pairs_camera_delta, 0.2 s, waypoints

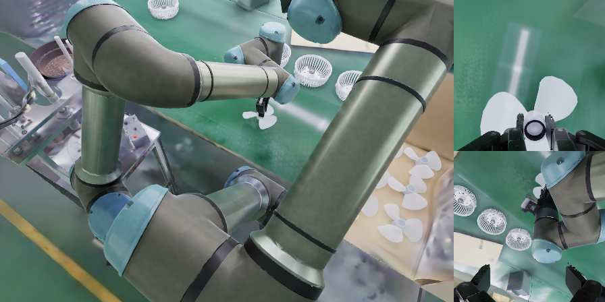R 187 -316 609, 1 -9 100, -99 17 2, 87. L 134 -149 1019, 1 63 78, -34 73 -59, 28. Camera 864, 1 -53 -85

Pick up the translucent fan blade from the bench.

R: position x=+0 y=+0 z=+0 rotation rx=+0.0 ry=+0.0 rz=+0.0 grip=+1 | L: position x=-21 y=+30 z=-14 rotation rx=-11.2 ry=-2.2 rz=-7.4 grip=-28
